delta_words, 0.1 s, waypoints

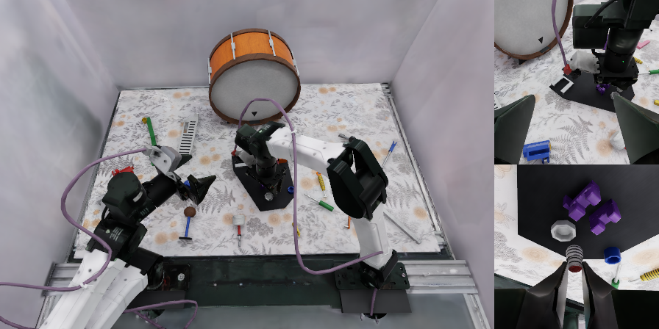R 70 800 380, 3 100 -2, 65 0 76, 14. L -134 603 351, 67 8 74, 74 -1 -67, 88. Camera 853, -2 86 51, 100 2 0

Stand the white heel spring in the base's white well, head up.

R left 16 up 3 near 1 tipaway 1 ccw 2 tipleft 1 close 14 L right 0 ccw 1 open 1
